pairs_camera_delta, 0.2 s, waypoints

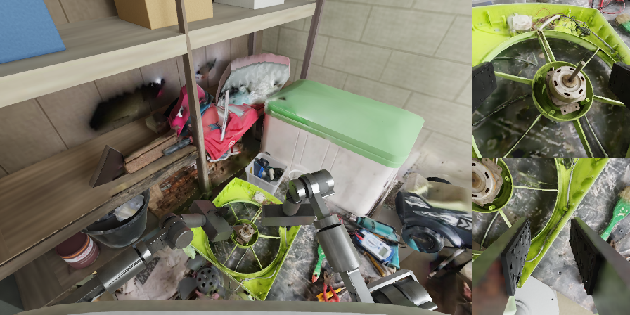R 174 265 849, 5 57 82, 100 -3 -3, 31. L -14 250 929, 61 17 77, 60 54 -59, 94. Base. Camera 1023, 1 -74 -67

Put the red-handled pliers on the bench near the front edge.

R: position x=+15 y=+19 z=+11 rotation rx=-0.8 ry=+0.6 rz=+0.3 grip=-1 | L: position x=+0 y=+0 z=+0 | base forward=+0 left=+0 turn_left=+0.1
